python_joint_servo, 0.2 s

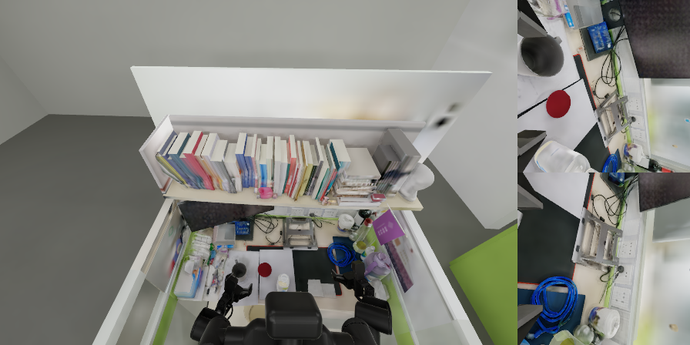R joints 23 -11 -27 -151 0 69 42, 358 -325 222, 78 23 -58, 27 -96 -1, 107. L joints 49 19 7 -150 10 34 -13, 298 185 176, 80 -37 -48, -42 -91 1, 107. Camera -47 80 1322, 70 4 -71, 4 -100 -1
right.servo_j([0.397, -0.195, -0.469, -2.638, 0.006, 1.210, 0.727])
right.gripper.move(0.107)
left.servo_j([0.850, 0.338, 0.114, -2.623, 0.179, 0.600, -0.230])
left.gripper.move(0.107)

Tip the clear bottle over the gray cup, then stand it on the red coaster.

left.servo_j([0.878, 0.346, 0.046, -2.581, 0.136, 0.507, -0.221])
